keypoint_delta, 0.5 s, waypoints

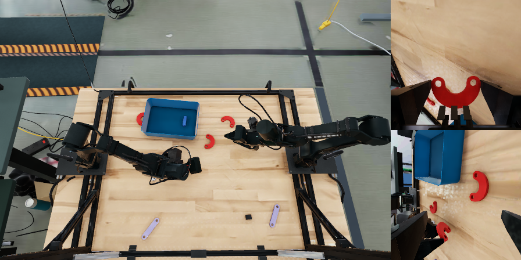R 158 922 363, -81 55 22, 57 82 4, 80. L -6 987 254, 62 74 27, -76 65 -3, 72. Camera 1036, 1 92 40, 100 -1 0

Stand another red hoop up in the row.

R473504509514529530514515454 L475513489556450522488506482
